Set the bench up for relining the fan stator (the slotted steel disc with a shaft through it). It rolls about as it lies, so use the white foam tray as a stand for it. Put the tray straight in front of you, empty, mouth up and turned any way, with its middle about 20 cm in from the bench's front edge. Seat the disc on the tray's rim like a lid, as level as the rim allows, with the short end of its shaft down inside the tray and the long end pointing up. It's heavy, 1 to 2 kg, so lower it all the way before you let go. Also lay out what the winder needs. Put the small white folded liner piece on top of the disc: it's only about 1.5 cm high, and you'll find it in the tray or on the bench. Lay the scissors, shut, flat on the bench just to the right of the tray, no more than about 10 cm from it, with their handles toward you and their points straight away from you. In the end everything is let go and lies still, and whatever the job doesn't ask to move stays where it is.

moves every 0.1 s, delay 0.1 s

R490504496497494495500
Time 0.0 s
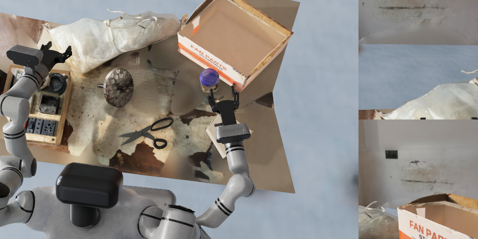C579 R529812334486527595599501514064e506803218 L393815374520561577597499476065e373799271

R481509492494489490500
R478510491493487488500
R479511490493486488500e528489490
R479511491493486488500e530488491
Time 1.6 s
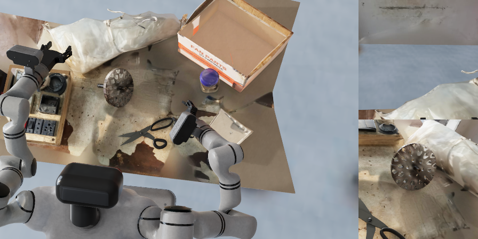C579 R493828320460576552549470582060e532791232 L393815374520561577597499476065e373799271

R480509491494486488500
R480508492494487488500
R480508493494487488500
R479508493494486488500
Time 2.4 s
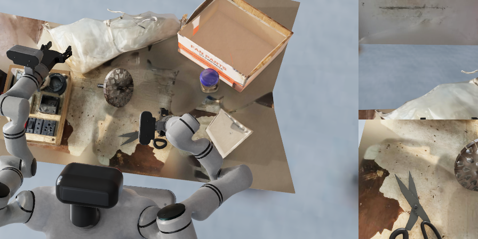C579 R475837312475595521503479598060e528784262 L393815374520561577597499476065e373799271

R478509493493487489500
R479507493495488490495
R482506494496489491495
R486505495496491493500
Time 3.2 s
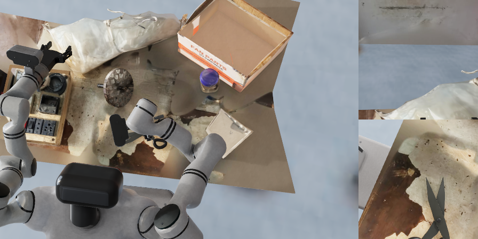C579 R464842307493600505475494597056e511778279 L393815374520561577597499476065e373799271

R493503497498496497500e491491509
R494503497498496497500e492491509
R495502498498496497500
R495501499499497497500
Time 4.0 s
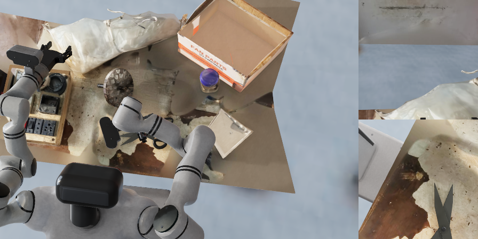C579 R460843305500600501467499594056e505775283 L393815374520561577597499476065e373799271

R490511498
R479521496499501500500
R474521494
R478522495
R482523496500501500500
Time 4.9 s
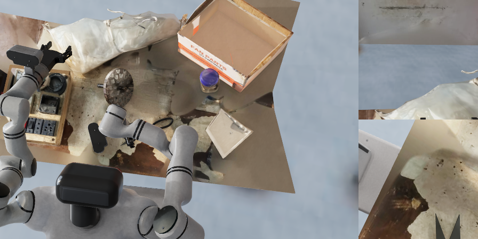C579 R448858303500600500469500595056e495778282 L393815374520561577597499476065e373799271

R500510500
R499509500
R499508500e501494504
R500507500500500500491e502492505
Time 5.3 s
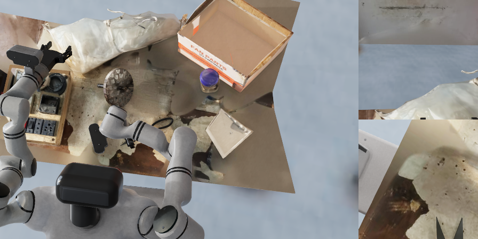C579 R447863302500600499469501595056e495779281 L393815374520561577597499476065e373799271

R501505502500500500492
R500504501500500500495
R499502500500500500485
R499501500500500501486
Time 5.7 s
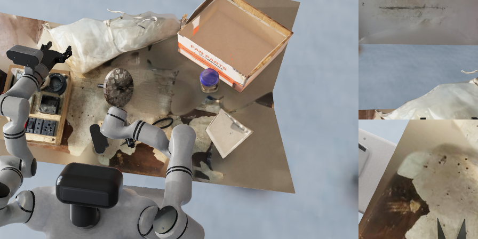C579 R448865303501600500469501595046e495778283 L393815374520561577597499476065e373799271

R500501500500500500478e502493505
R500502499500500500484e502491506
R501501499499500500470
R501500500500500500477
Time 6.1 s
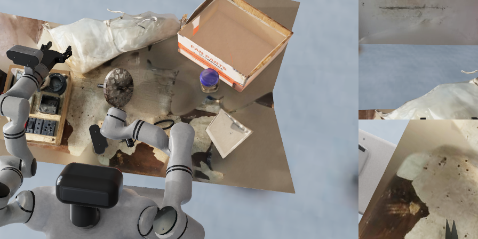C579 R447865303500600500469500595022e495776284 L393815374520561577597499476065e373799271

R501500500500500500480
R501500500500500500480
R501500501500500500480
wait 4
R502484501500506500490
R503467502500512500490
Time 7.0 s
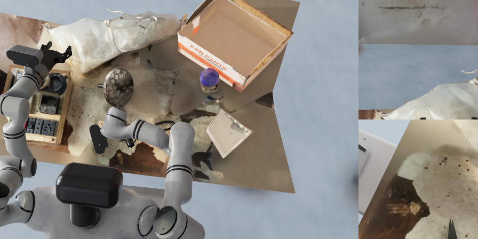C579 R447864302500600499471501596021e496775284 L393815374520561577597499476065e373799271

R504468506500514500490
R508477508500516500490
R510484508500518500490
R510488508500518500490
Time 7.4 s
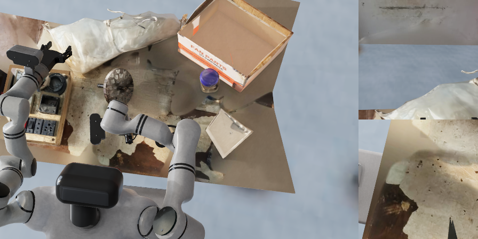C579 R450853305500600499494501600021e499771286 L393815374520561577597499476065e373799271

R511492508500518500490
R511495508500518500490
R511498509500518499490
R512500511500518499490
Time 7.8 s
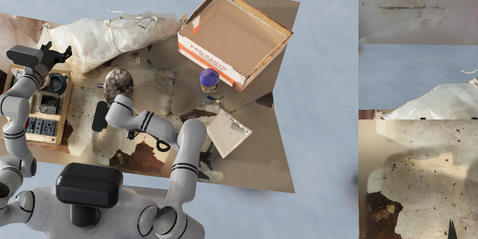C579 R454850308500600499521501598021e501771286 L393815374520561577597499476065e373799271

R513500511500518500490
R513499511501518500490
R513499511501518500490
R513500511500518500490
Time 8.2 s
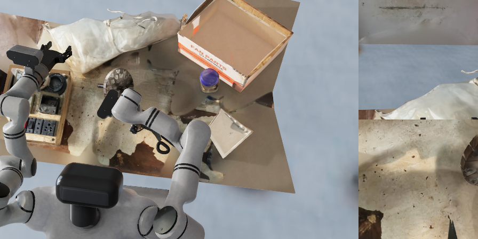C579 R459850313500600500547501588021e504771286 L393815374520561577597499476065e373799271

R514500511500518500490
R514499511500518500490
R514499511500519500490
R513500511500519499490
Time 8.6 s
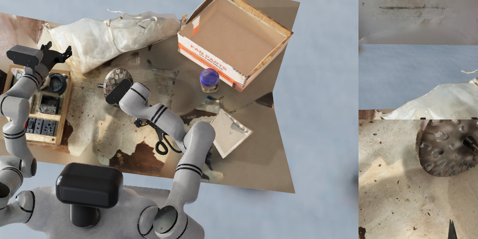C579 R464850317499600499569501572021e506771285 L393815374520561577597499476065e373799271

R513500511500518500490
R512499511500518500490
R513499512500518500490
R512499512500518500490
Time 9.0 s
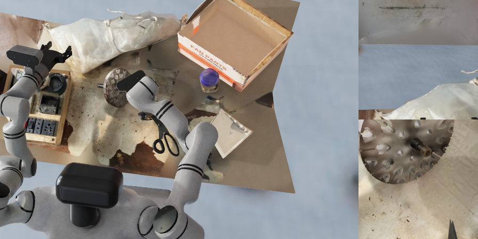C579 R470850321499600499586501550021e507771285 L393815374520561577597499476065e373799271

R512499512501518500490
R512499511501518500490
R512502511500518500490
R512504511500518500490
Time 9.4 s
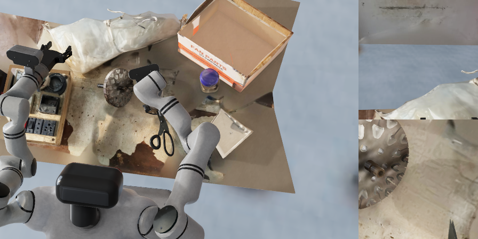C579 R475850326499600499597501525021e508770285 L393815374520561577597499476065e373799271

R510508510500518500490
R508512510500518500490
R505516507500513500490
R501516504501507500490
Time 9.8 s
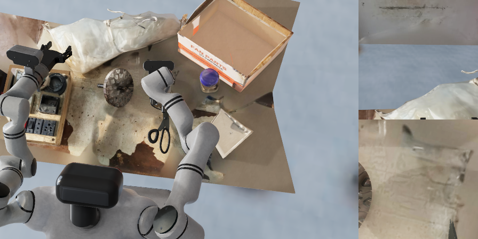C579 R481855330500600499600500499021e507771285 L393815374520561577597499476065e373799271

R500515502500505500490
R501513501500504500490
R500508501
R498507500
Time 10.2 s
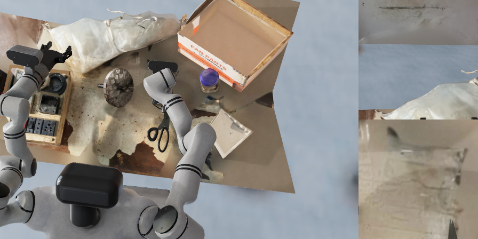C579 R482860331500600500600500491021e505772285 L393815374520561577597499476065e373799271

R499507500
R499507500
R499507500
R498507500
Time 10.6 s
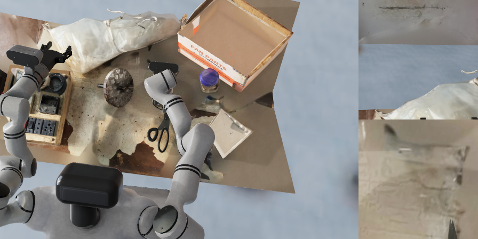C579 R482863331500600500600500490021e504773284 L393815374520561577597499476065e373799271

R498506499
R498503500
R498501500
hold
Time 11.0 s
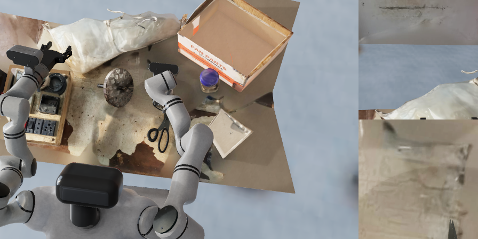C579 R482865331500600500600500490021e503774284 L393815374520561577597499476065e373799271

R498500500
R498500500
R498500500
R498500500
R498500500
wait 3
R500499500500501501516 L503502496495495496500
R500499500500501501516 L506505492491490492500
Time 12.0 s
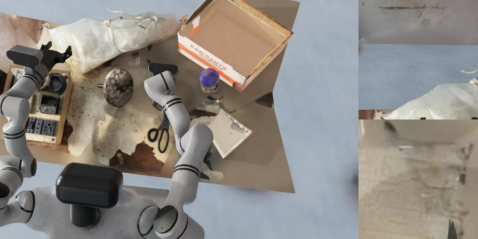C579 R481865331500600500600500491022e503773284 L393815374519562576597498477065e373799271

R500488500500501500516 L509504492490489491500
R503477500499501499507 L509505491489489491500e496491516
R507469498500501500509 L507504492490490492500e489490516
R511466496501503500507 L503503494491493495500
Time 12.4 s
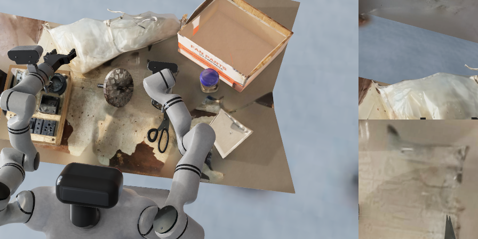C579 R481859331499600500600501490039e506772285 L396818370516571569598481496065e376796276

R513474494500503500500 L504503495493494496500
R520484489500506500500 L505502496494494495500
R527491483499510500500 L504503495493493494500e491492510
R534493479499512499500 L505503494493492494500e487491511
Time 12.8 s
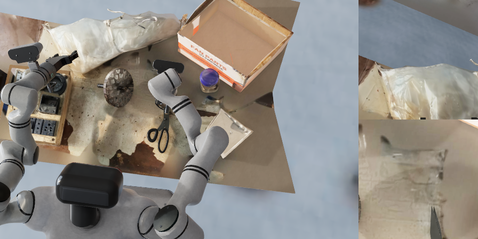C579 R486849327499600500599501483044e514771282 L398819368515577562596474509065e376794281

R520495488500507500500 L501501497497496498500
R520497487500507500500 L503501497496497498500
R525495483500510500500 L505503495494495495500e493492509
R533495479499511500500 L505502495493493494500e491491510
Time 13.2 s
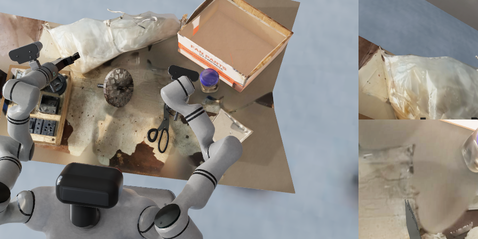C579 R496847321499600501596501471044e523773277 L400820366515580557593469519065e373791284

R522497486499507500500 L501502497496496498500
R522497486499507500500 L503501497496497497500
R526494483500510500500 L505503494494494495500e494492508
R533495479500512499500 L505502494493492494500e493491509
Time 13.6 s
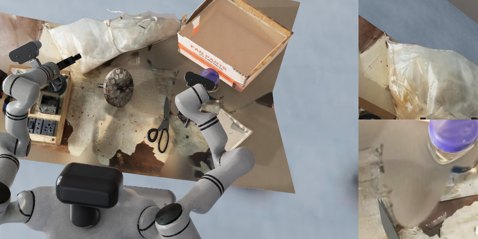C579 R505845314499600500591501459044e531774270 L401822364516584552589464529065e371789286

R521497486500507500500 L502501497495497498500
R522497485499507500500 L503502497495497497500
R526494482500510500500 L504502495494494495500
R533494478499512499500 L504502494493492494500
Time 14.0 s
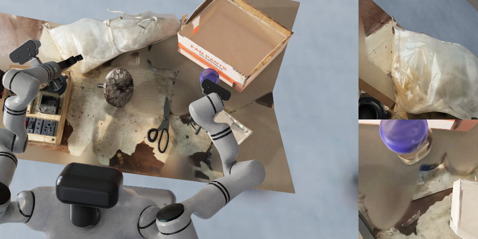C579 R517843307499600500584501446044e538774261 L402823362518587545583462541065e370786289

R521497485499507500500 L505502496496495496500
R521497486500507500500 L505502496496496496500e497496503
R525495482500509500500 L505503495494494494500e498495505
R533494478499512499500 L504503495493493495500
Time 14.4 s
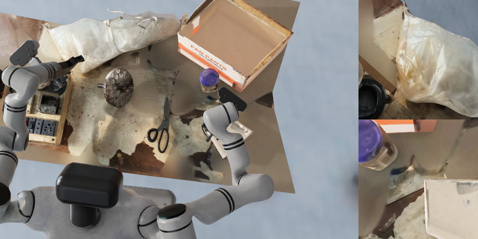C579 R525842301499600500578501438044e543773254 L404824360520589541577460550065e371785290

R521496485499508500500 L504501497495495496500
R521496485500507500500 L505501497496496496500
R525495482500509500500 L505502495494494495500
R531495479499511499500 L506503493493493494500
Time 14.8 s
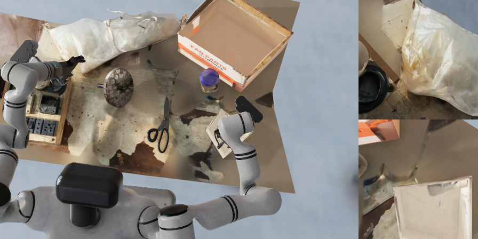C579 R534840294499600500569501428044e547772246 L405825358522591535570460559065e372783292

R520496485500507500500 L505501496495496496500
R509498493 L506503494493494494500
R502500499 L508504492491490491500e499496503
L508505491489489491500e498497503
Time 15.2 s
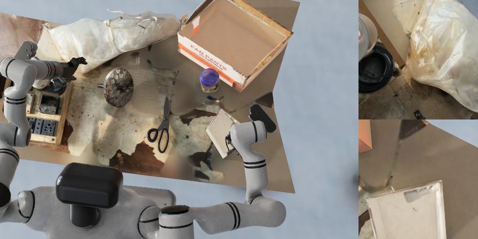C579 R541839289500600500563500422044e549770240 L408827356527592528560461570065e374782293

L506504492489489491500
L507503492490488491500
L508504491489489491500
L507502494493494494500
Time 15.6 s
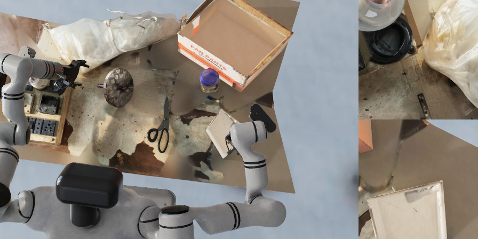C579 R541839290499600500563500423044e549770240 L410829352535592519541467585065e374782293

L506501496495495495500
L506502495493493494500
L506503493493493494500
L506502494494493494500
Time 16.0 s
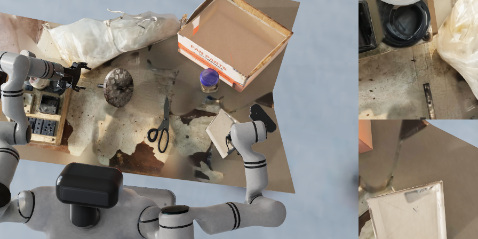C579 R541839290499600500563500423044e549770240 L412830350540590514530473591065e374781294

Re502495500 L506503494493493494500
Re503495500 L505504494493494494500e494501499
L505502495495495495500e494501499
L500501499498498498500
